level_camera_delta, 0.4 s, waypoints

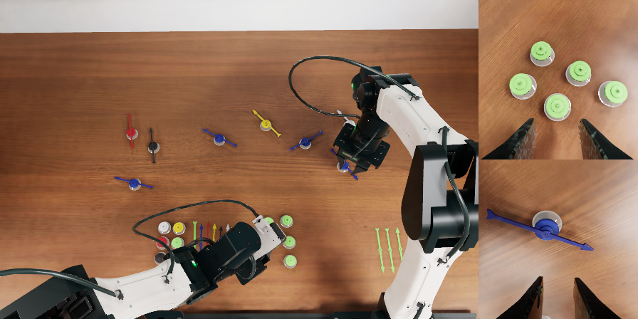R 237 836 328, -10 98 -19, 84 -3 -54, 23. L 40 858 158, 55 75 36, 54 0 -84, 35. Camera 897, -1 92 38, 100 1 0

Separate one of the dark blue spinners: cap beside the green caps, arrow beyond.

R461490557506530496501 L506481507503500495499
